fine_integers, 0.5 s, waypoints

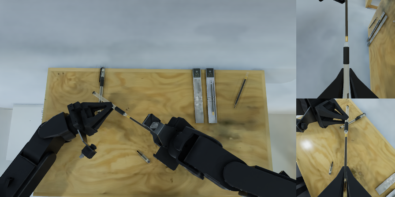R 382 -82 162, 33 54 -77, 84 -54 -2, 3. L 455 42 113, 44 -89 12, -15 -21 -97, 10. Camera 312 -73 826, 23 2 -97, 3 -100 -1
38224,-8209,16193,-23520,-12772,-8329,328,45503,4196,11315,-6721,18543,-22205,984

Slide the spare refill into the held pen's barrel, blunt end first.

40786,-4575,15079,-23505,-12818,-8346,0,45554,4237,11637,-6719,18462,-22248,0
